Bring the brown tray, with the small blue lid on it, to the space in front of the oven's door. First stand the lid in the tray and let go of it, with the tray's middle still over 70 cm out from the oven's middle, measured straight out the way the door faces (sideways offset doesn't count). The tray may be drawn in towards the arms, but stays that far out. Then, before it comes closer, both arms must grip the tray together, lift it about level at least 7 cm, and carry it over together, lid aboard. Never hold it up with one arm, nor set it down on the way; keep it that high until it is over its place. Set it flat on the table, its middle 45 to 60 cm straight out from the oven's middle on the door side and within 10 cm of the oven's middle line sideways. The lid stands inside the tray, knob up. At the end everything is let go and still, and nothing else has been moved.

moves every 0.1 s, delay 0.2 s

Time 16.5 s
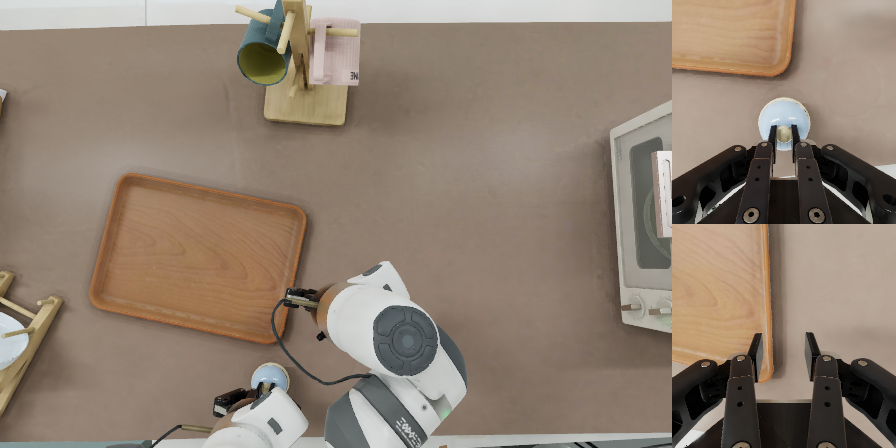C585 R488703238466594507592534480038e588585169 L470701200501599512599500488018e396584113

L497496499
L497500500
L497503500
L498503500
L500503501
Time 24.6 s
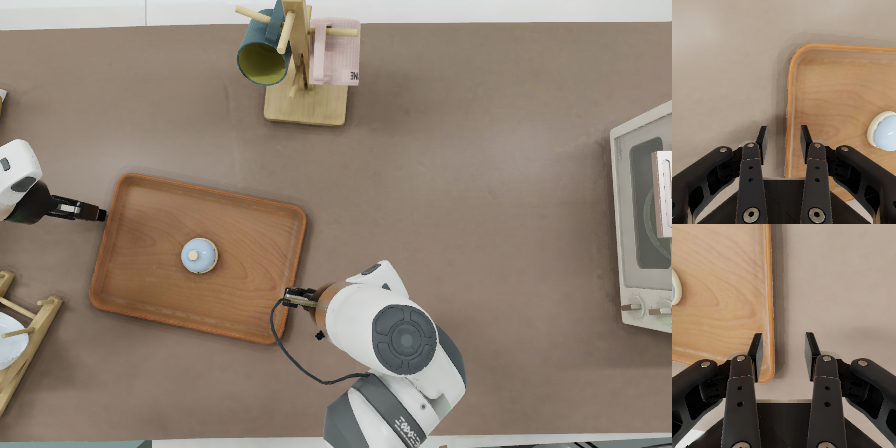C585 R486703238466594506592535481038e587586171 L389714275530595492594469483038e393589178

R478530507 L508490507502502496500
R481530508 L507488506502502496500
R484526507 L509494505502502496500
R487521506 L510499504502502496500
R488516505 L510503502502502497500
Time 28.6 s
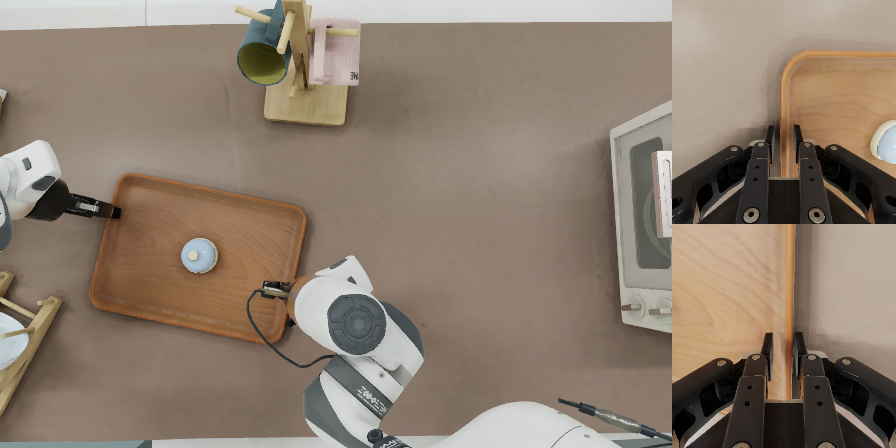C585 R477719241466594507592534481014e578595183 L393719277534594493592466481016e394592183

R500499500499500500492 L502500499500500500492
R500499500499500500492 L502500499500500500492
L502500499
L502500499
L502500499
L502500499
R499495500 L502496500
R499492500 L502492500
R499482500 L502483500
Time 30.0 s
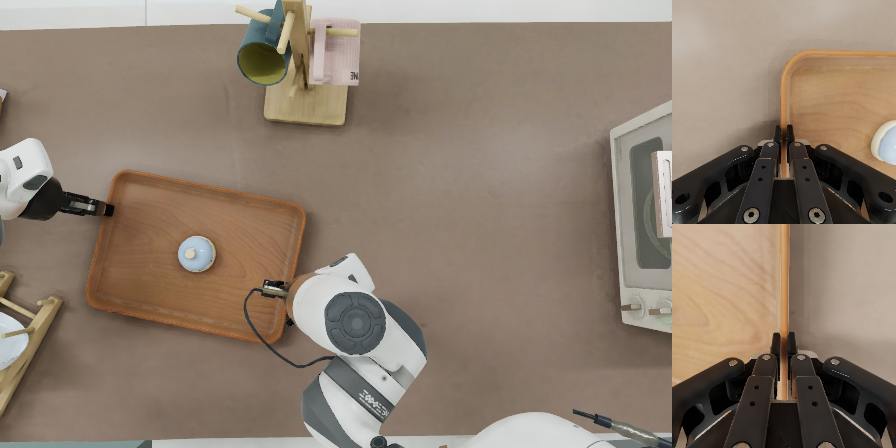C585 R478711241469595507593532481008e581592179 L393711277534594495592465481008e394589179

R496452499 L498450499497500502492
R495459500 L498457499497500502492
R495471500 L497469499497500502492
R495480501 L497478500497500502492
R494490501500500503492 L496488500497500502492
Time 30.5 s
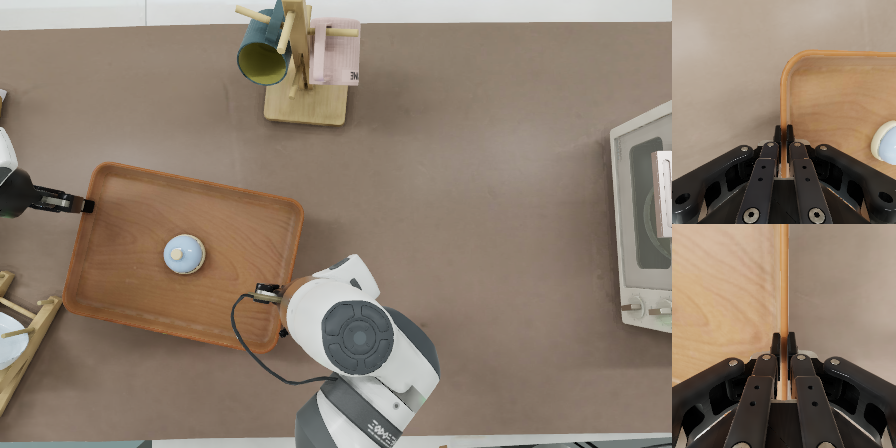C585 R478693240469595507593532481008e585587171 L394694277535594496592465480008e394586171

R494495501499500503492 L496493500496500502492
R494498501499500503492 L496496500496500502492
R494498501499500503492 L496496500496500502492
R494498501499500503492 L496496500496500502492
R494498501499500503492 L496496500496500502492
R495498502 L497497501497500502492
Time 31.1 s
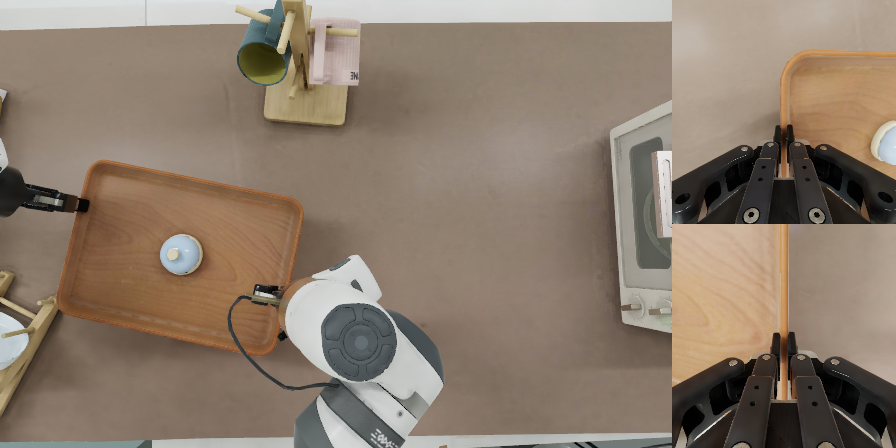C585 R478691240469595507593532480008e586586170 L394691276535594496592465480008e394585170

R496499503 L498499502
R497500503 L499502502
R497501502 L500504502
R497501502 L500504501
R497501502 L499503501
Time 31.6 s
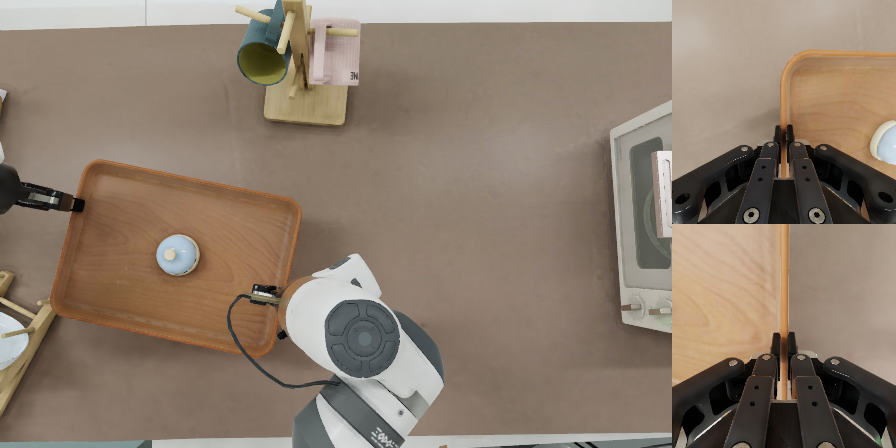C585 R477690240467594506592533480008e586586170 L393690276534594493592466481008e394585170

R497501502 L499502501
R497501502
R497500501
R498500501
R498499501
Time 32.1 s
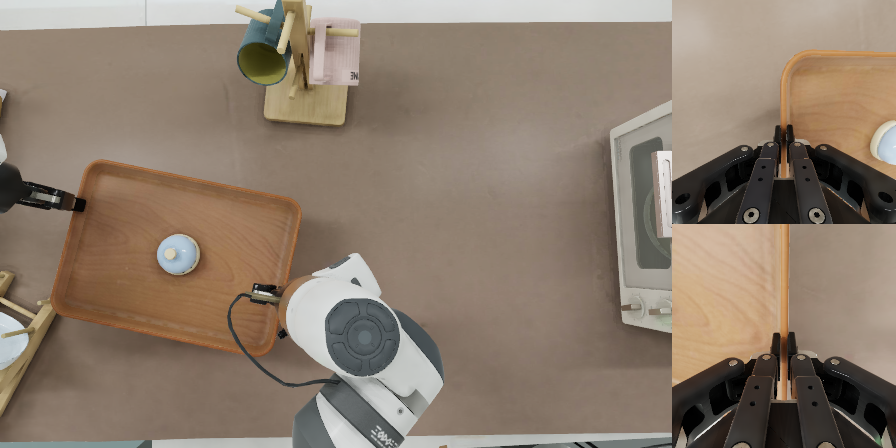C585 R477691240467594506592534480008e586586170 L393690277533594492592466482008e394586171

R503499501 L505500500
R507499501 L509500500
R517499501 L519500500
R526499500 L529500500
R541499498 L544500499
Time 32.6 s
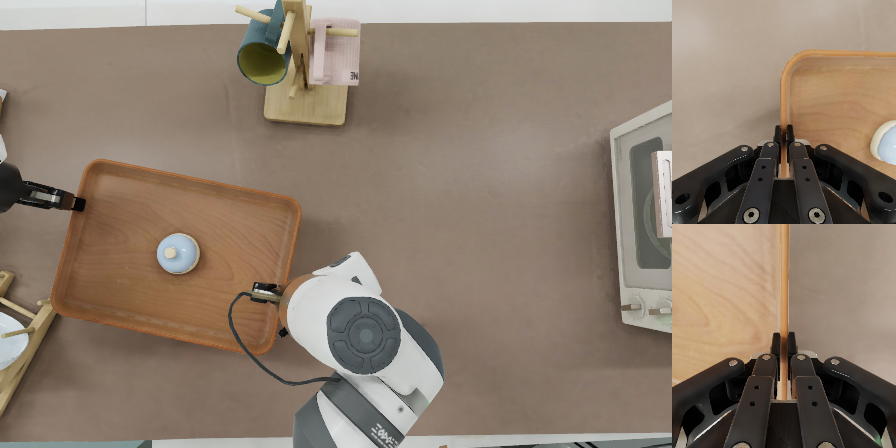C585 R478691241466594506592534480008e587586170 L393690277533594493592466482008e394586171

R552497495 L556500498
R566496493 L570500496
R575495492 L578500495
R582494491 L585500494
R585494490 L589500492
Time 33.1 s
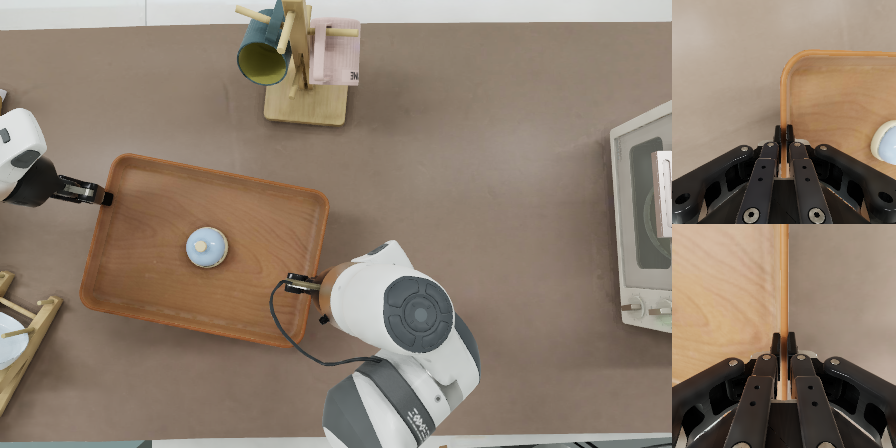C585 R494692244466594505592535480008e592583164 L410690280531595493593468482008e397586171

R587493489 L590501491500501497492
R587493488 L590502491499501497492
R586493488 L590502492499501497492
R584493489 L589501494499502496492
R583493489 L589501496499502496492
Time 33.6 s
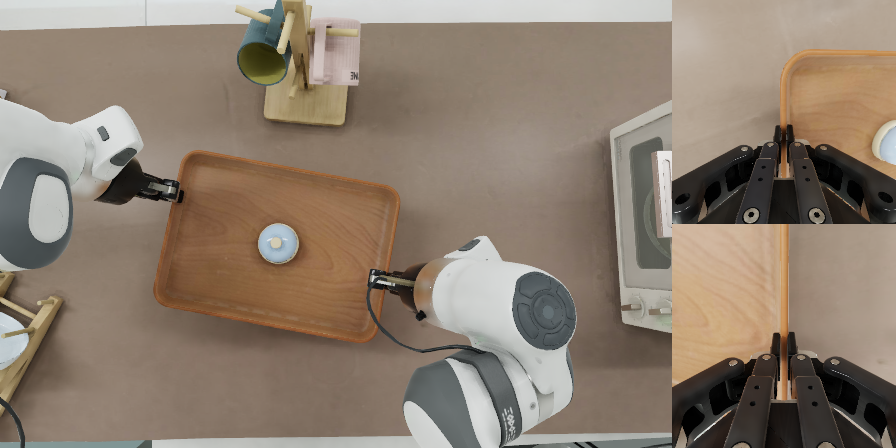C585 R525692246467594506592534482008e600580151 L440690280530595494593469482008e403586172

R582493489 L589501498499502496492
R574506488 L582513499499502497492
R567519487 L575525499499502497492
R544534485 L553539500499502498492
R525544486 L533548501
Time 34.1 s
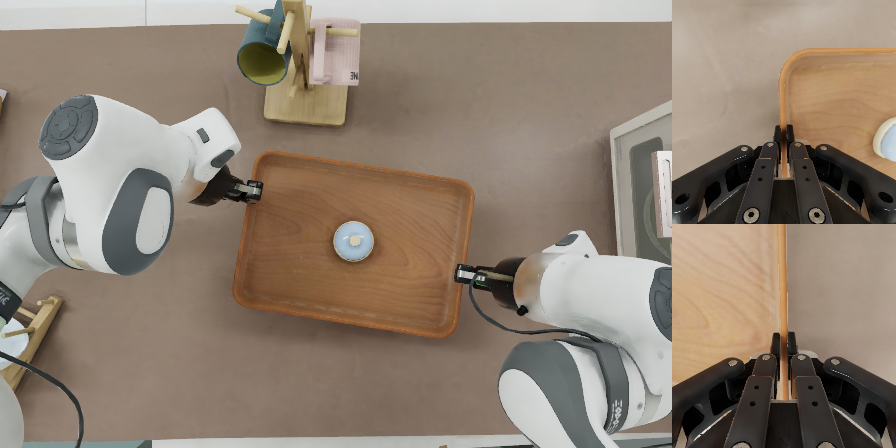C585 R553693248468594507593533483008e606579143 L467692280532595494593468482008e409589177

R508544488 L517547502
R499542490 L508541503
R496533491 L504529503
R495525491 L503519503501501497492
R496515491 L504508502501501497492
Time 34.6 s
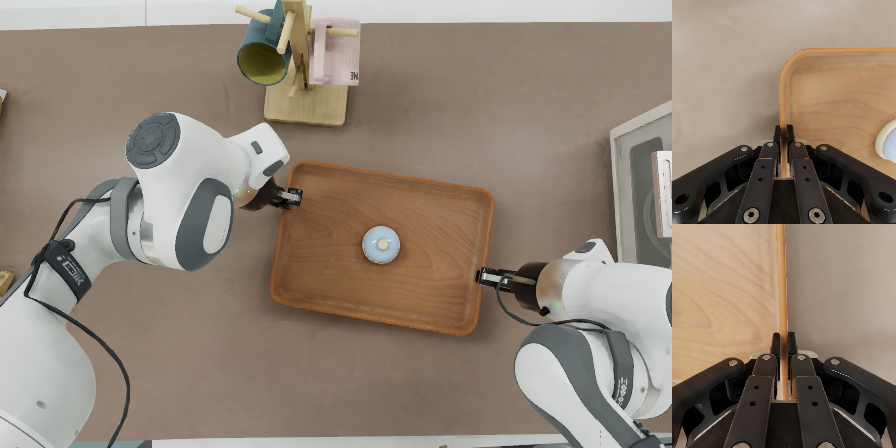C585 R563707246467594508592534481008e606579147 L477709280531595492593468482008e414595185

R497507490 L504501501501501497492
R497503490 L505497501501501496491
R497501490 L505496501501501496492
R497505490 L505500501501501496492
R497509490 L505504501501501496492
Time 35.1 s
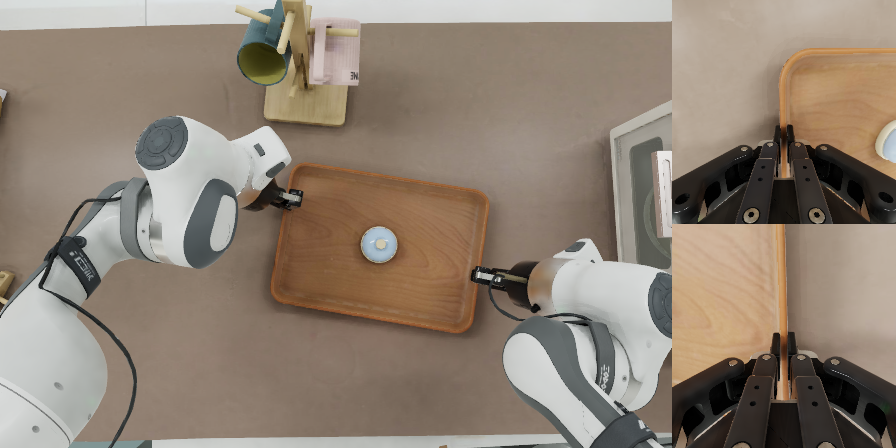C585 R563712247467594508592533481008e605579152 L477713280530595492593469482009e415597187

R497513490 L505508501501501497492
R497516490 L504511501501501497492
R497517491 L504512500501501497492
R498516491 L505512500501500497492
R498513491 L505509500501500497492
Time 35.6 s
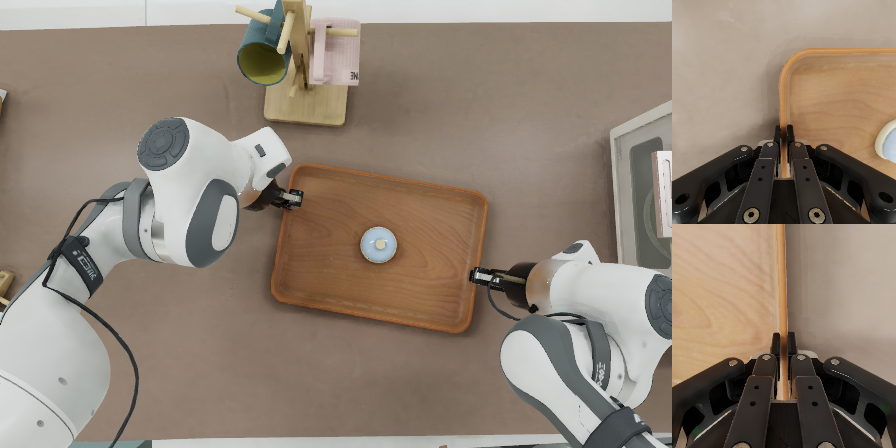C585 R562714246467594508592534481008e604579154 L477716280531595492593469482009e415597188

R498511491 L504507500501500497492
R497508491 L504504500501500497492
R497507491 L504503500501500497492
R497506491 L503502500501500497492
R497506491 L503503500501500497492
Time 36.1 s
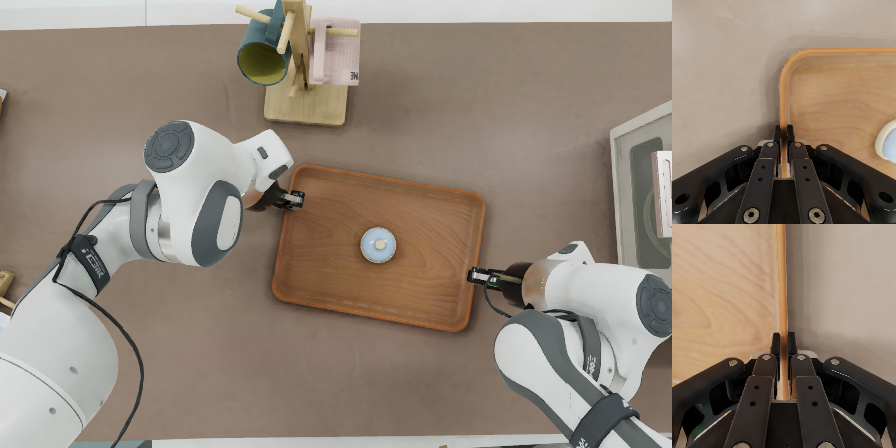C585 R563718246467594508592534480008e604580157 L477719280531595492593468482009e416599189

R497505491 L503502500501500497492
R497505492 L503502500501500497492
R497504492 L503502500501500497492
R497504492 L503502500501500497492
R497504492 L503502499501500497492
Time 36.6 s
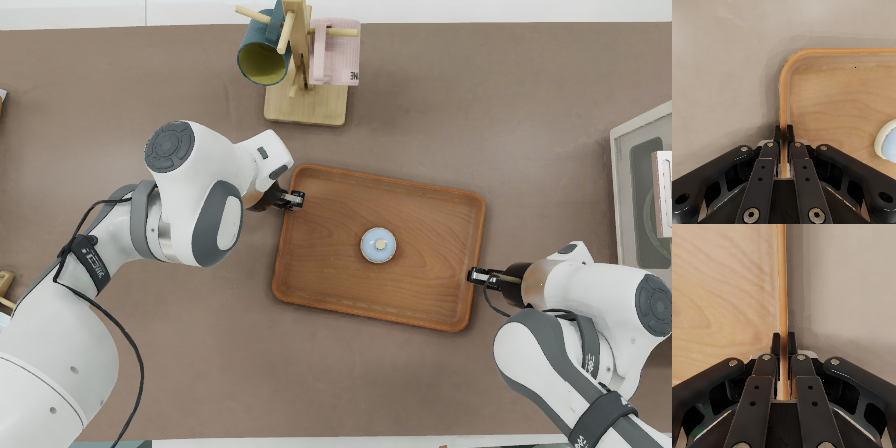C585 R563718246467594508592534480008e604580157 L477719280531595492593468482008e416599189

R497503492 L503502499
R497503492 L503502499
R497503492 L503502499
R499501496499499500514 L501501500501500499514
R500499499499499500513 L500500500501500499513
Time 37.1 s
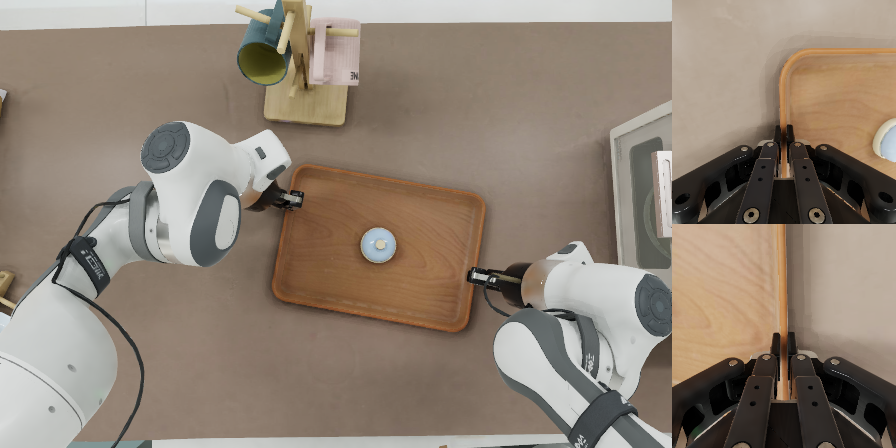C585 R563718246467594508592534480008e604580157 L477719280532594492592467481008e416599189

R501498499499499500522 L500499500501500499522
R502498499499499500513 L497498501501500499514
R505495496498499500516 L491494504501499500516
R508493494498499500508 L488490505501499500509
R511482492498499500508 L484479505500499500508
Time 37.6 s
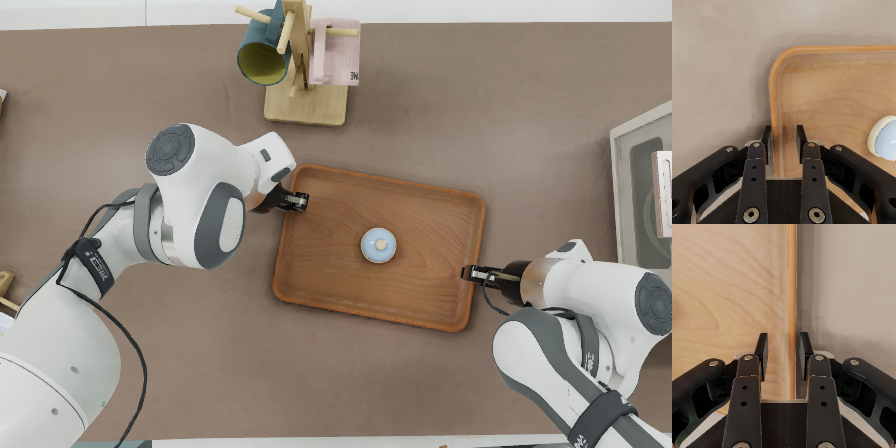C585 R562717247466594509592535481030e604580157 L480718280533594492592466480030e416598189

R514471490 L481468506
R515455488497499499500 L479453505
R517443486497499499500 L479442504
R516442485 L482442503
R516447485 L484446503
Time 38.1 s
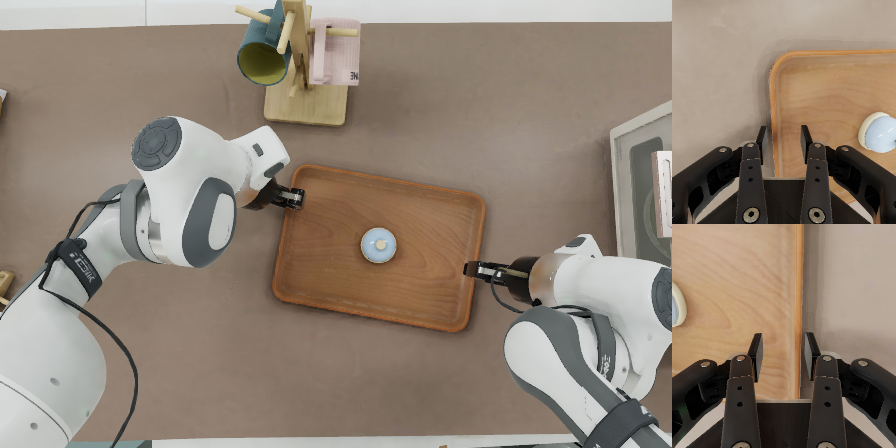C585 R562708249465593508591536481038e606579151 L478709281534594493591465480038e414596186

R516462484498500497500 L485460502500498502500
R515475485497501496500 L486473503499497503500
R515489486497501496500 L485486503499497503500
R515497487496500496500 L485494504499497504500
R515501487496500495500 L485497504499497504500
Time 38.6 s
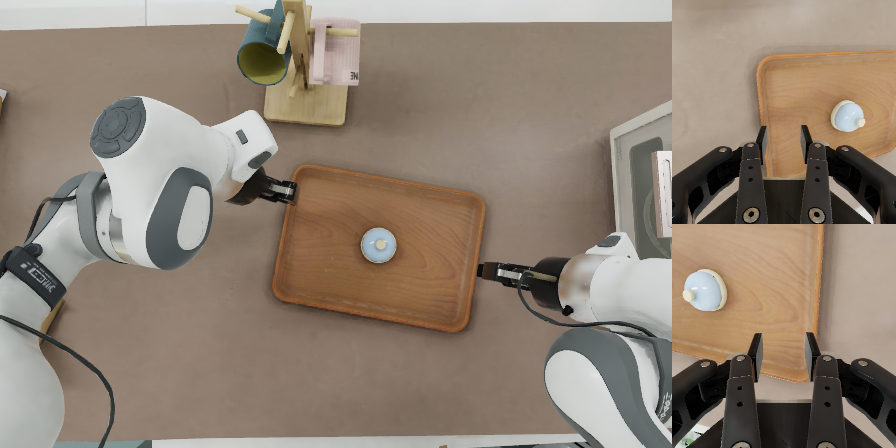C585 R563692248463592510591538482038e609579139 L478694280536593493590463479038e412591180

R515501487496500495500 L485497504499497504500
R515501488496500495500 L485497504499498504500
R515501488497500496500 L485497504499498504500
R513499490498500497500 L487497504499498503500
R509498493 L491497503
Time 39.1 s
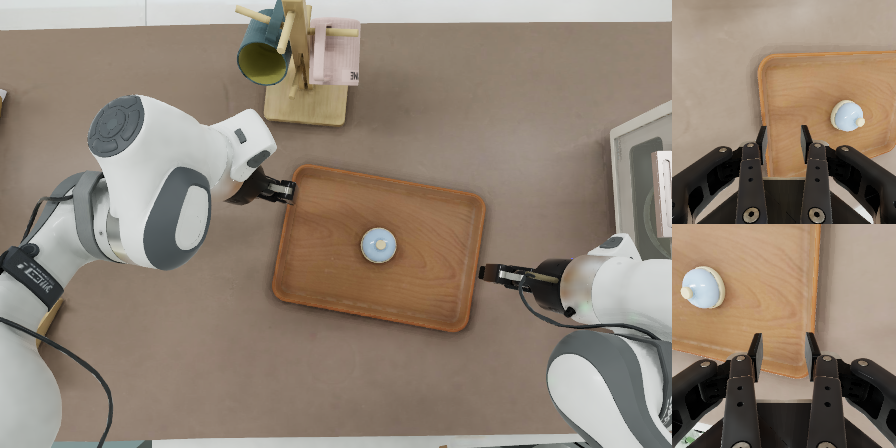C585 R564693247465593508591536481038e609579138 L476694281535594493591465480038e412591180

R505499494 L495498501
R502500495 L498499500
R500502496 L500499499
R500503497
R499502499
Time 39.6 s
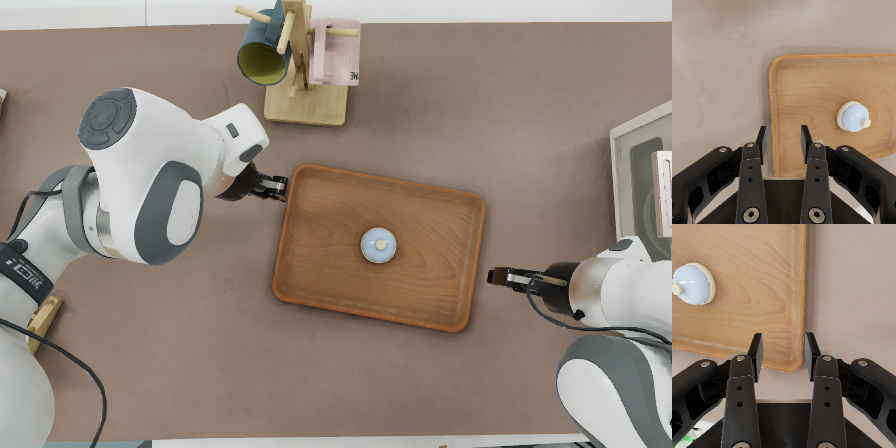C585 R567692245466594507592535481038e610579136 L473693281533594493592466481038e411591180

hold
R499501502
R499500502
R500500502
R500500502
R500500502
R500500502
hold
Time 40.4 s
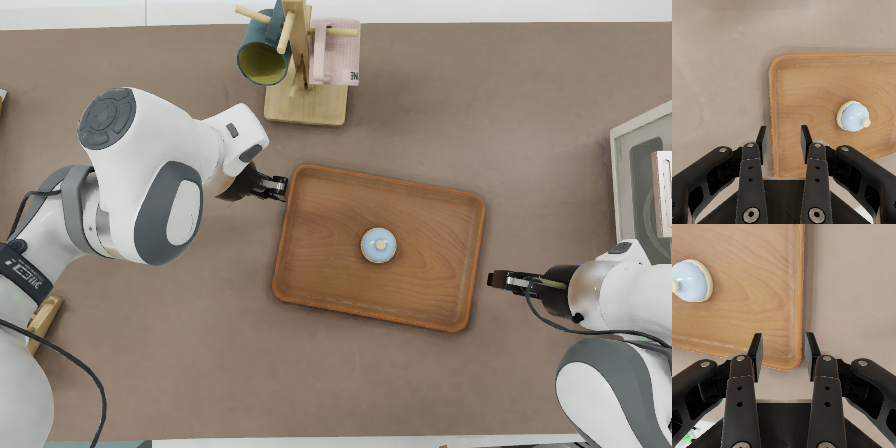C585 R567692245466594507592534481038e610579136 L473693281533594493592466481038e411591180

hold
hold
hold
hold
hold
